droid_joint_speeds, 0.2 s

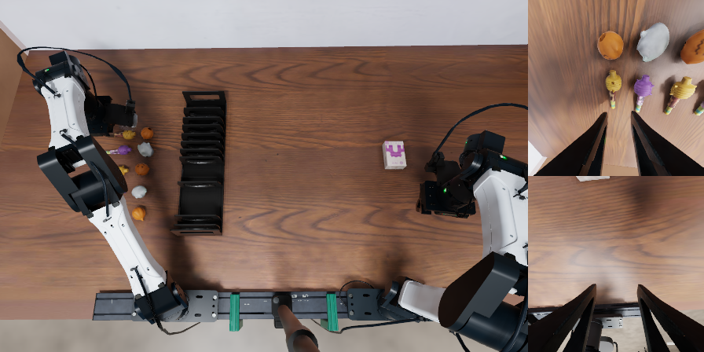R joints -23 84 58 -65 0 -18, 215 -349 121, 0 0 -100, -11 -99 0, 50. L joints 26 145 131 -74 1 114, 453 462 77, 6 2 -100, -100 -2 -6, 30. Camera 19 36 899, 34 1 -94, 0 -100 -1

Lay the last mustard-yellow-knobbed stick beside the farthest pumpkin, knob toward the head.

[0.00, 0.00, 0.00, 0.00, 0.00, 0.00, 0.46, 0.44, -0.84, -1.03, 0.16, 0.01, -0.34, 0.68]
